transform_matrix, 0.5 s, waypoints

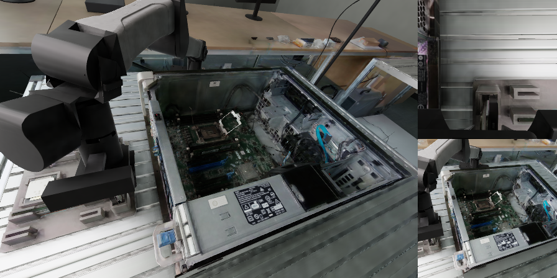R 526 -133 43, 30 11 -95, 35 -94 0, 36. Camera 705 8 410, -66 11 -74, -1 99 16
matrix: 0.885 0.351 0.305 0.526 0.332 -0.936 0.114 -0.133 0.326 0.000 -0.946 0.043; gripper: 0.036

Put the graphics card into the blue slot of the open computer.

matrix: 0.880 0.351 0.321 0.528 0.332 -0.936 0.113 -0.133 0.341 0.007 -0.940 0.049; gripper: 0.000
